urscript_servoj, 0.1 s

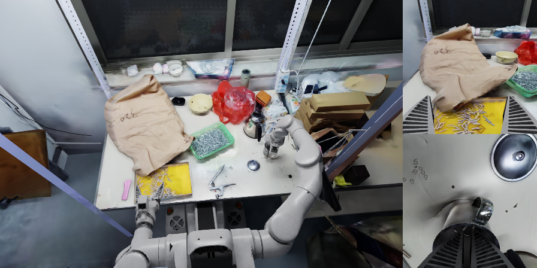R joints 10 -47 -124 -53 -37 49 30, 622 -428 54, 22 -8 -97, 33 94 0, 11. L joints 168 44 -22 -162 -40 7 36, 361 269 221, 93 2 -37, 2 -100 -1, 119. Camera -136 13 1378, 56 -1 -83, -7 -100 -3
servoj([0.1767, -0.8243, -2.1616, -0.9310, -0.6371, 0.8532, 0.5242]) # right
rq_move(231) # right
servoj([2.9304, 0.7665, -0.3830, -2.8341, -0.6934, 0.1154, 0.6345]) # left
rq_move(3) # left

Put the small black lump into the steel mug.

servoj([0.2016, -0.8432, -2.1603, -0.9623, -0.6279, 0.8552, 0.5500]) # right
rq_move(232) # right
